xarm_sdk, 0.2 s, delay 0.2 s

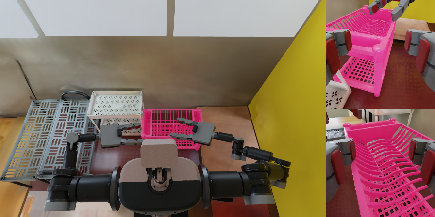R 447 -109 294, 40 85 -34, 91 -42 -1, 106. L 402 122 305, 21 -92 -32, -97 -23 0, 106. Camera -151 -4 1473, 54 -2 -84, -3 -100 0
right.set_servo_cartesian([446.8, -109.4, 293.6, -177.9, -70.3, 62.9])
right.set_gripper_position(847)
left.set_servo_cartesian([402.0, 121.5, 305.3, 179.4, -71.5, -76.3])
left.set_gripper_position(850)

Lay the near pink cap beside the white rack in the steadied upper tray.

right.set_servo_cartesian([446.6, -109.2, 291.5, -178.7, -70.0, 63.8])
right.set_gripper_position(850)
left.set_servo_cartesian([403.3, 118.0, 304.9, 180.1, -71.5, -77.1])
